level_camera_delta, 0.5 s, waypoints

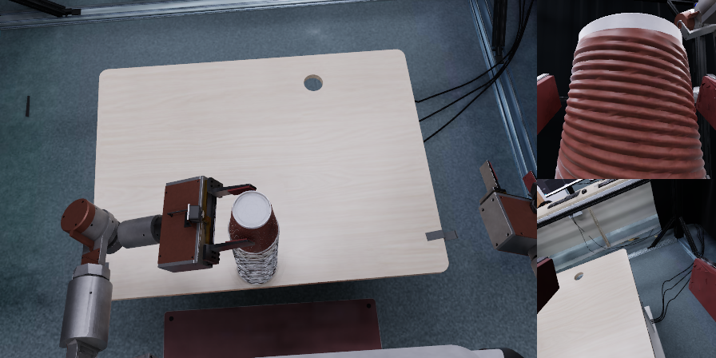R 421 865 354, -4 34 94, 94 32 -7, 84. L -37 823 267, 87 -50 -1, -2 0 -100, 84. Camera 1169, 0 93 37, 100 0 0

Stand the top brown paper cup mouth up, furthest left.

R483504497520475510490 L502499499500500499497
